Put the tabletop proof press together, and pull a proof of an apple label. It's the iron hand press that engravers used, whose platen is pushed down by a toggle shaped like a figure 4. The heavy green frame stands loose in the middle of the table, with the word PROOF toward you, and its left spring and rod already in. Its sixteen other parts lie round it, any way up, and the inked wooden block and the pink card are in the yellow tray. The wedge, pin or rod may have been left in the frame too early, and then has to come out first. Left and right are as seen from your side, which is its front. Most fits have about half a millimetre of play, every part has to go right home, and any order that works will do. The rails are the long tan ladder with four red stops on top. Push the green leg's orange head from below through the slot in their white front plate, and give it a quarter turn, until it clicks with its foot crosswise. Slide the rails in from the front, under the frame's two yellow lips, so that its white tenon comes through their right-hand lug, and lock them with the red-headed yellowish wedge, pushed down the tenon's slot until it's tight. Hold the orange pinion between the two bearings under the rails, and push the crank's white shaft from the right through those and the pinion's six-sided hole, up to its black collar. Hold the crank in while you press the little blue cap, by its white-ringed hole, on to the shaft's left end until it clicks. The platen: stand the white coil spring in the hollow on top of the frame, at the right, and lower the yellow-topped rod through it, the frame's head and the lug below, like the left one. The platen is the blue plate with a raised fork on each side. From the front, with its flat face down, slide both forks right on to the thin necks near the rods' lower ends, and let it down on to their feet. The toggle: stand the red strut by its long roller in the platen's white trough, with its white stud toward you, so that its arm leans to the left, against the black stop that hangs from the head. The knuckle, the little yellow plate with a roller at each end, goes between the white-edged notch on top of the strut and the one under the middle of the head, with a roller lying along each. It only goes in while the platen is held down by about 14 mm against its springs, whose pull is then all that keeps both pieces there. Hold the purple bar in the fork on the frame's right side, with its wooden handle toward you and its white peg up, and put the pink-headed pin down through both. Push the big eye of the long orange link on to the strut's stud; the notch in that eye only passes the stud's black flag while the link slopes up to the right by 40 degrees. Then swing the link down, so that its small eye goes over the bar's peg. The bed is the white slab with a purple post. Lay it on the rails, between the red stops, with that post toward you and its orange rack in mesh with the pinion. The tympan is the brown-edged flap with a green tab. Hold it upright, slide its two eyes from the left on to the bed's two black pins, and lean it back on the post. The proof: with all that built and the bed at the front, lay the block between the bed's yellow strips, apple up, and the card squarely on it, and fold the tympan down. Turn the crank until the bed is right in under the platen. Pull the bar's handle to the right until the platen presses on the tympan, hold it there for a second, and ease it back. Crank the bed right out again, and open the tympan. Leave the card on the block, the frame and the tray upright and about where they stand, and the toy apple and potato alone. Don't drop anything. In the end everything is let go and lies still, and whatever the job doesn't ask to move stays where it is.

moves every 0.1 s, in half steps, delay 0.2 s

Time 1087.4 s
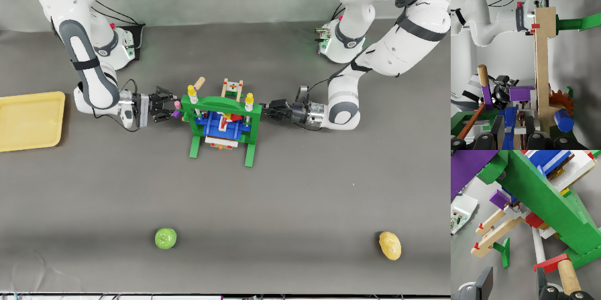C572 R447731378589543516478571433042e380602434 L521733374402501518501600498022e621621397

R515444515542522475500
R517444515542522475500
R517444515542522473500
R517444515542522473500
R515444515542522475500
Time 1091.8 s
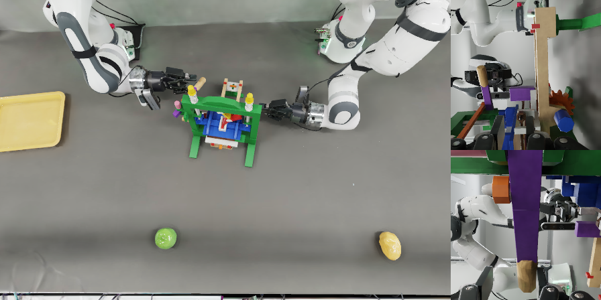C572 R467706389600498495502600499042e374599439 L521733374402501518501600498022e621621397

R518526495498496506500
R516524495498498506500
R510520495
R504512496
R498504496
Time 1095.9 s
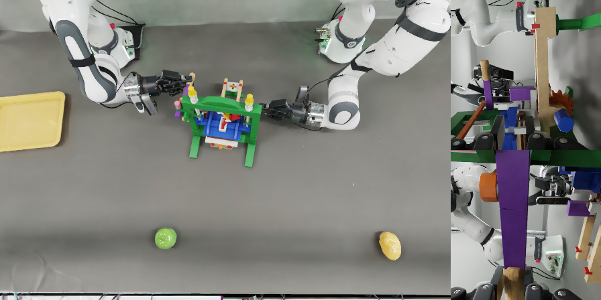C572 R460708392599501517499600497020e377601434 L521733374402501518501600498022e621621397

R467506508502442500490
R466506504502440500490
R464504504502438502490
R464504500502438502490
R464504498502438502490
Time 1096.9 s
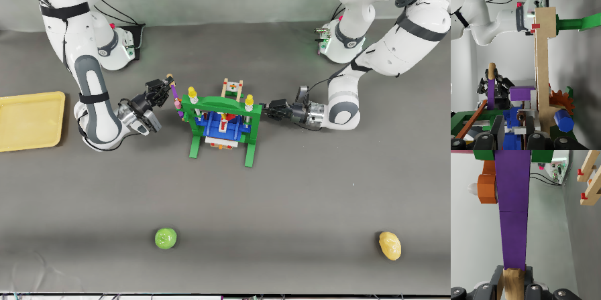C572 R442708392569502572501600497020e391616415 L521733374402501518501600498022e621621397

R472504492502468500490
R474506492500470500490
R471506490500470500490
R471506488500470498490
R471506488500470498490
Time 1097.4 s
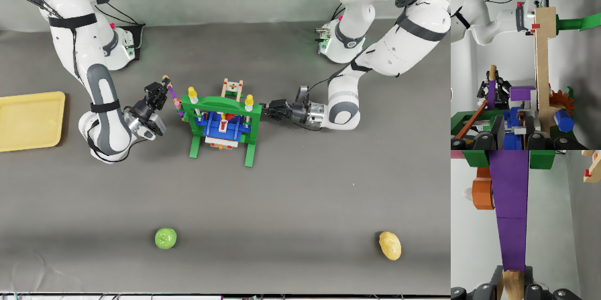C572 R439708391555502583500600498020e393621410 L521733374402501518501600498022e621621397

R473506488500474496490
R471506488500476496490
R471506486500480496490
R473506488500484498490
R473506488498488498490
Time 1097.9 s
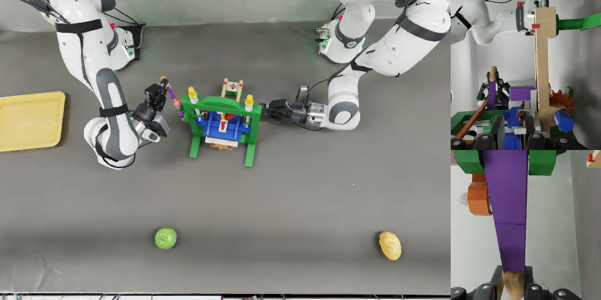C572 R437708391546501589500600499020e395625407 L521733374402501518501600498022e621621397

R475506488498490498490
R475506488498490498490
R475506488498490498490
R477506489498492498490
R477506489498492498490
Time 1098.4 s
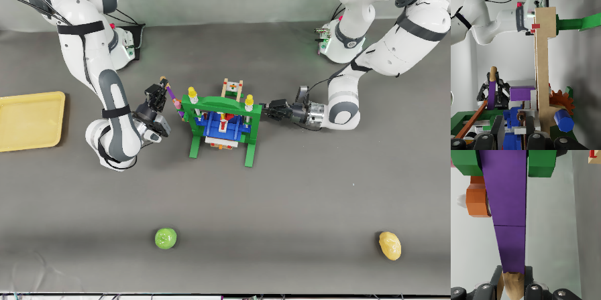C572 R437708391543501590500600499020e395626407 L521733374402501518501600498022e621621397

R477506489498492498490
R477506489498492498490
R477506489498492498490
R477506489498492498490
R477506489498492498490
R477506489498492498490
R477506489498492498490
R477506489498492498490
R477506489498492498490
R479506489498492498490
R479506489498492498490
R479506489498492498490
R479506489498492498490
R479506489498492498490
R479506489498492498490
R483506491498496498490
R484506493498500498490
R496506498498510498490
R506506502498520498490
R519506509498534498490
R533504514498546498490
R545502517498554498490
R553502517496556500490
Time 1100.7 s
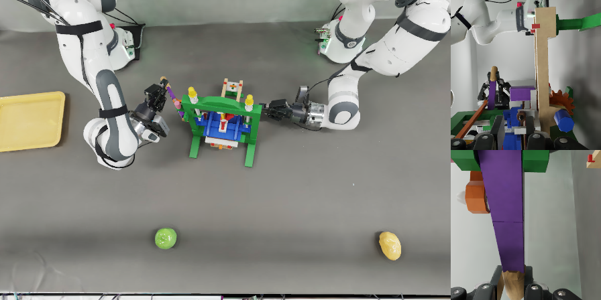C572 R437709391549500587501600499020e394624408 L521733374402501518501600498022e621621397

R559502518496556502490
R563500514498556504490
R565500510498556504490
R566500506500556506490
R566500502500556506490
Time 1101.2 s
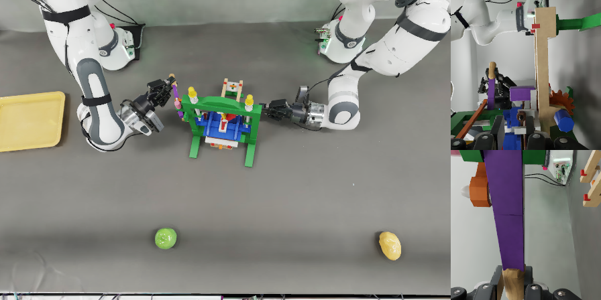C572 R445709393573499568503600498020e389615415 L521733374402501518501600498022e621621397

R566500498500556506490
R565500492500556506490
R563500490500554506490
R561500484500554506490
R557500482500550504490
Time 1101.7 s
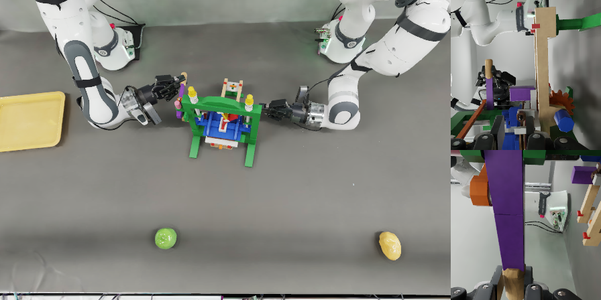C572 R455709393591499541502600498020e384607425 L521733374402501518501600498022e621621397

R545502485500538504490
R537502484498534504490
R533502484498530504490e476484527
R533502484498530504490
R527502486498524504490
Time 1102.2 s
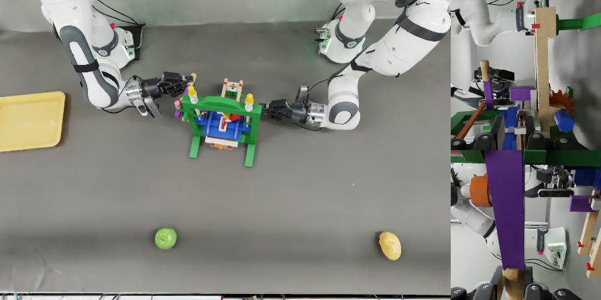C572 R462709392598500519501600499020e379602432 L521733374402501518501600498022e621621397

R525502486498522504490
R525504486498522504490
R523504485498522504490
R521504485498520504490
R519502487498518504490
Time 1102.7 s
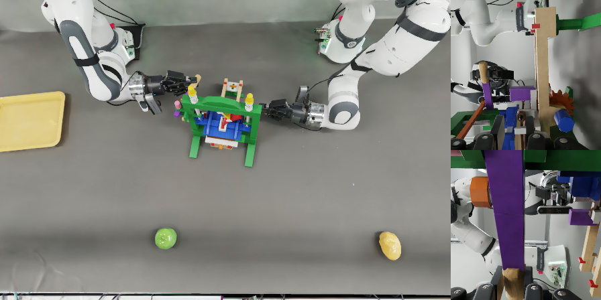C572 R466709390600500507500600499020e377601435 L521733374402501518501600498022e621621397

R517502489498514504490
R515504491498512504490
R513502491498510504490
R513504491498508504490
R513502491498508504490
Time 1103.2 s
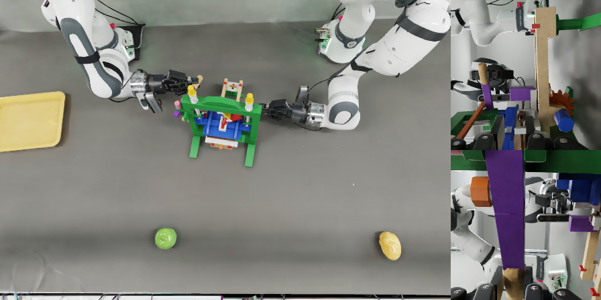C572 R467709389600500502500600499020e377600436 L521733374402501518501600498022e621621397

R513502491498508504490
R510502493498508504490
R508502493
R506502494
R504502496
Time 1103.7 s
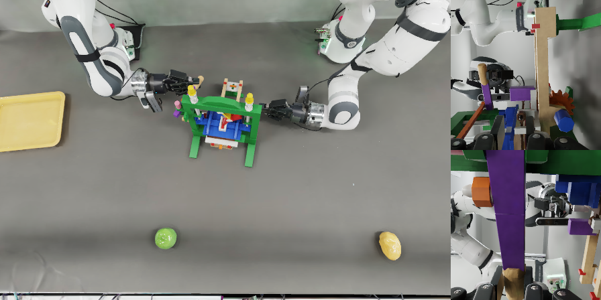C572 R468709389600501499499600498020e376600437 L521733374402501518501600498022e621621397

R502502496500500500520
R502502498500498500520
R502502498500498500520
R502498496500500498511
R501496492
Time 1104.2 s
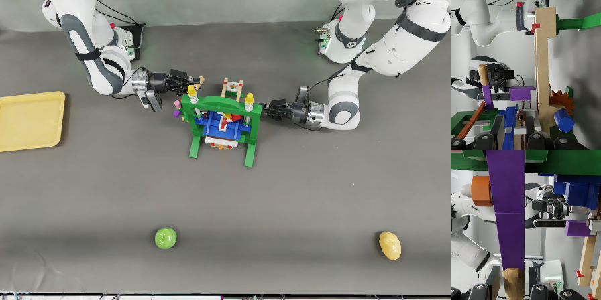C572 R468709389600502498498600497034e376599438 L521733374402501518501600498022e621621397

R499496490
R499496490
R499496490
R499496490
R499498492
R499500492
R498502494
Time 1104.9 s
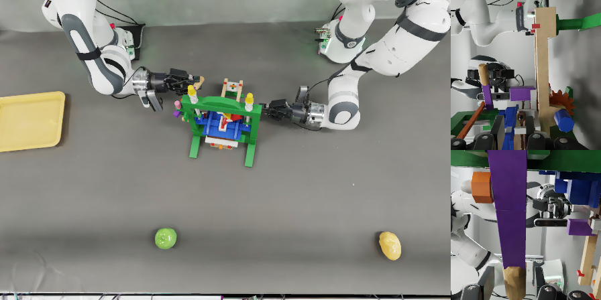C572 R469709389600502498498600497039e376599438 L521733374402501518501600498022e621621397

R500504496
R500504498
hold
hold
hold
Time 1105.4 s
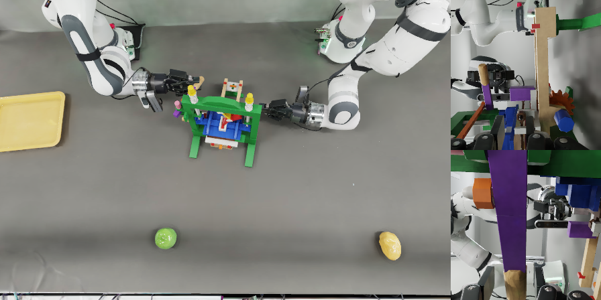C572 R469709388600501498499600497039e376600437 L521733374402501518501600498022e621621397

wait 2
R492498501
R486498501
R464498504
R445498507
R429504510494494504500
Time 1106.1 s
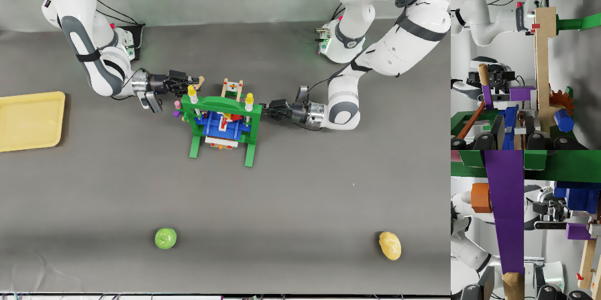C572 R468709387600501497499600497039e376600437 L521733374402501518501600498022e621621397

R419508513488490505500
R429516510477486511500
R441522508467482514500
R458530505461478520500
R468538498454474523500
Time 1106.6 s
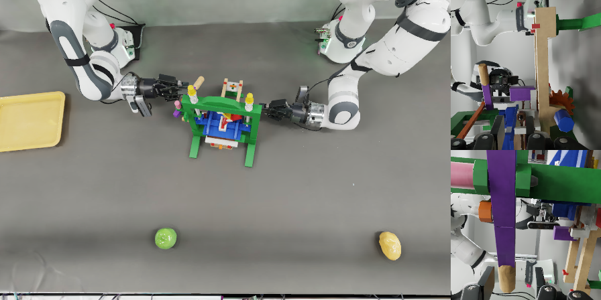C572 R457712385600505499495600492039e374600435 L521733374402501518501600498022e621621397

R475544490452472527500
R477550487450472527500
R475556484450472529500
R473560484452470529500
R473560484452470529500
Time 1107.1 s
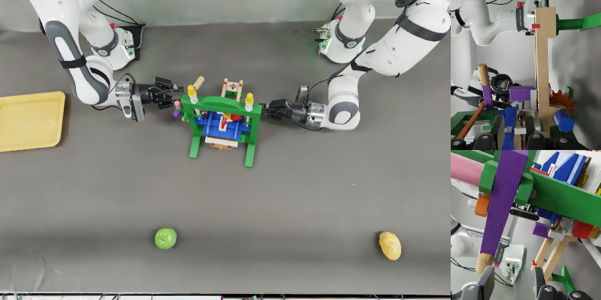C572 R452718382598518508485593466039e373600434 L521733374402501518501600498022e621621397

R473560482452470529500
R473560482450470529500
R473558484450470529500
R475558484450470531500
R475556484450468531500
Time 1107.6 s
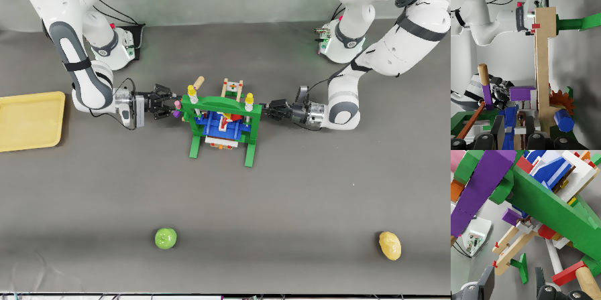C572 R448728377592537514478577440039e375601432 L521733374402501518501600498022e621621397

R483542491464474524500
R483538491467476522500
R481538491469478520500
R479538491469478520500
R482528495475482516500
